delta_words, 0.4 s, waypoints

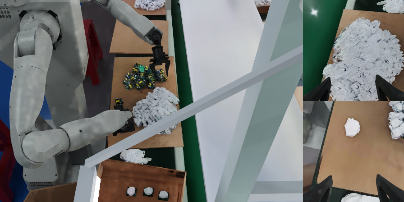R -143 1292 1048, -11 90 42, 96 -1 26, 60. L 53 1223 1370, 14 61 -78, -98 0 -17, 62. Camera 1386, 0 72 69, 100 0 0

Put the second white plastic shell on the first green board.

R left 21 down 32 away 64 tipaway 1 ccw 4 tipleft 1 open 1 L right 0 tipaway 0 open 1
